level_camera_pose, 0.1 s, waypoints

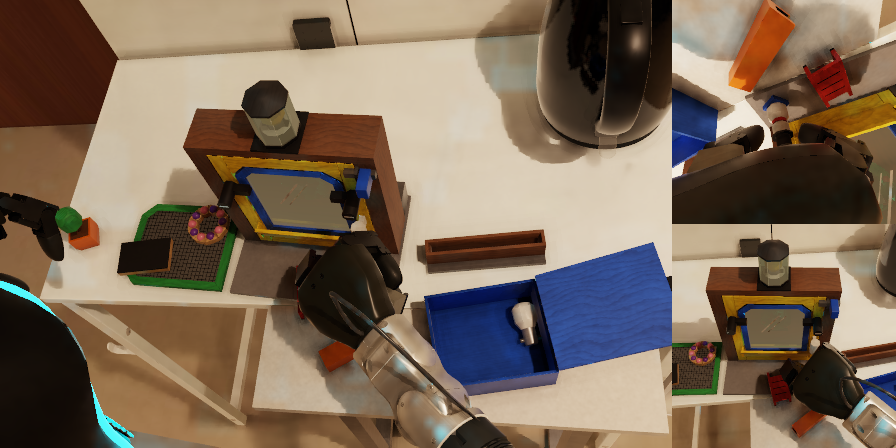R -104 656 303, 8 84 53, -86 -20 46, 35, tips -31 61 127, -28 103 123, -56 44 54. L -412 539 285, 27 94 -22, 59 2 80, 31, tips 7 66 131, 4 106 135, 43 41 59. Camera 708, -17 86 48, 98 20 0
R474664326508584553414480546035t500500500i500500500m500500500 L397635321527594478559502580031t500500500i500500500m500500500

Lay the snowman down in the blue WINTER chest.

R474664325507585553414479546000t501509498i502494499 L397635321527594479559501580029t500499500
